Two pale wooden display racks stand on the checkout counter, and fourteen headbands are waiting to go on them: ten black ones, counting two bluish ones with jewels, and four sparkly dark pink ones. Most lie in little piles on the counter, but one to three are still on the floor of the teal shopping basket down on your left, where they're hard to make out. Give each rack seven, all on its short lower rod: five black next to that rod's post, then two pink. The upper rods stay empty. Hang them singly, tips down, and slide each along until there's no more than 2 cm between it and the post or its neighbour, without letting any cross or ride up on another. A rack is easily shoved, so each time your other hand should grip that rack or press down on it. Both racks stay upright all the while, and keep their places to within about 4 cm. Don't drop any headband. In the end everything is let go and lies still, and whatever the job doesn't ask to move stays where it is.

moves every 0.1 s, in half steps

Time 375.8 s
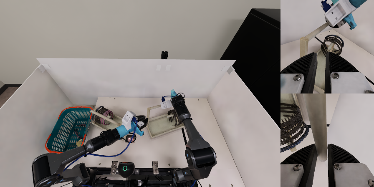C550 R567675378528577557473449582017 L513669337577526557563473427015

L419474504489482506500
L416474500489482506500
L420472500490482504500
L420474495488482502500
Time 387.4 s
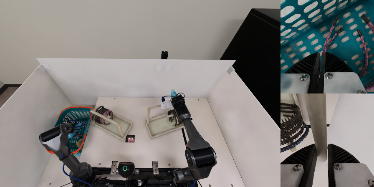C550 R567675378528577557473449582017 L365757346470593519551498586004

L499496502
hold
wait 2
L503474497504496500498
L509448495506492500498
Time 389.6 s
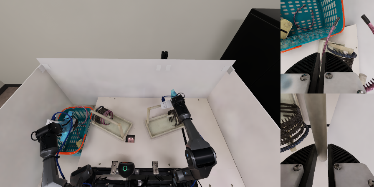C550 R567675378528577557473449582017 L404680335493583556520446582003

L582456499512504481498
L558470502508502486498
L558472502508504486498
L566470501508506486498
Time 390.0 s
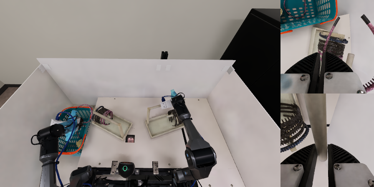C550 R567675378528577557473449582017 L415674335501580560518441579003

L579464502509508482498
L559472503506504485498
L558474502504504484498
L565474499504506484498
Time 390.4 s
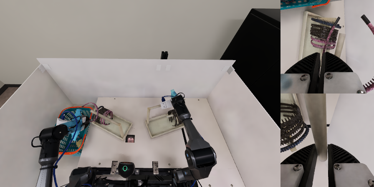C550 R567675378528577557473449582017 L427669335511577563516436575003

L574470498505508483498
L555478499503506486498
L555478499501506487498
L564476496500508485498
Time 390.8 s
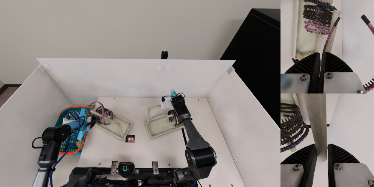C550 R567675378528577557473449582017 L438665333521574563514434573003

L578474495497510481498
L556484499497506486498
L556488499495506487498
L565488499491508485498
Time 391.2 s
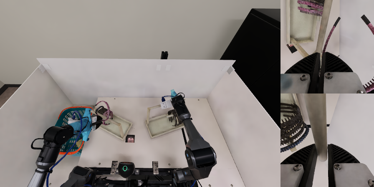C550 R567675378528577557473449582017 L449659331532572562511432573003

L578484495490510483498
L559492498492506488498
L562498497490506487498
L571498496488508487498
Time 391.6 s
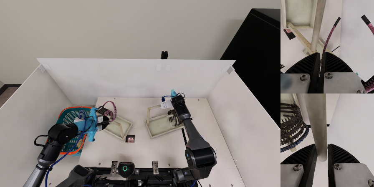C550 R567675378528577557473449582017 L460657328542571556509435576003

L583496497487510484498
L565498500489506489498
L569500500488506487498
L581504498486508486498
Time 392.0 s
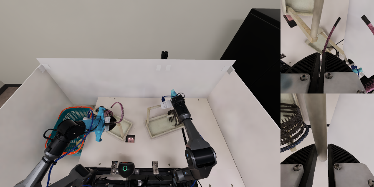C550 R567675378528577557473449582017 L471658326549573547510441580003

L591502494485510483498
L572502499491508485498
L572508497491506485498
L582512495489506485498
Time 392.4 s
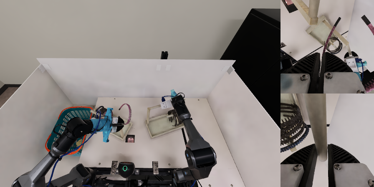C550 R567675378528577557473449582017 L482658324557572540510446583003

L594520493485508483498
L572520497487504488498
L571526496487504488498
L577532492486504488498
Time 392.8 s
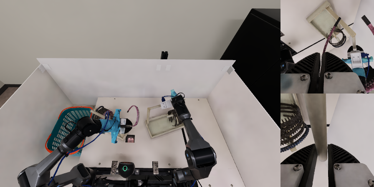C550 R567675378528577557473449582017 L493660322563570533510451586003

L588540491482504486498
L569534496485502489498
L566538497485500489498
L573544495485500489498
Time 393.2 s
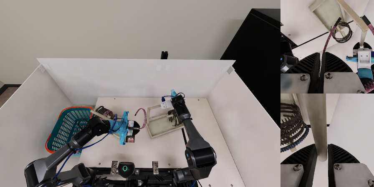C550 R567675378528577557473449582017 L504664319568569526509457590003

L573546495483498489498
L576554499483496489498
L577558501481494488498
L570552503483494489498
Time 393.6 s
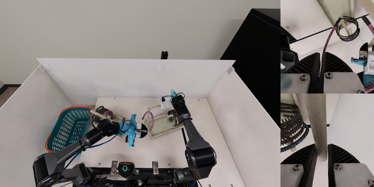C550 R567675378528577557473449582017 L516671318572566520506465594003

L569558511482492491498
L569562515484490491498
L572568519484488491498
L552554515489492495498
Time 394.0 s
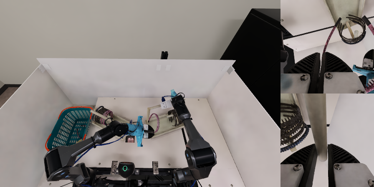C550 R567675378528577557473449582017 L526680320575564517500474597003

L547556522489490495498
L551560529489488495498
L559568535487484495498
L545552527491488496498
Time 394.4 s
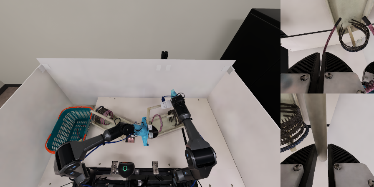C550 R567675378528577557473449582017 L533689323575564517494482598003

L543548533493486497498
L546550540493484497498
L552558547491480496498
L549562550491480496498
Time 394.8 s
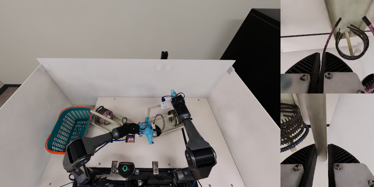C550 R567675378528577557473449582017 L540697329574564519486487598003

L544556546493482497498
L537546541495484496498
L529538534497486497498
L524532527496488498498
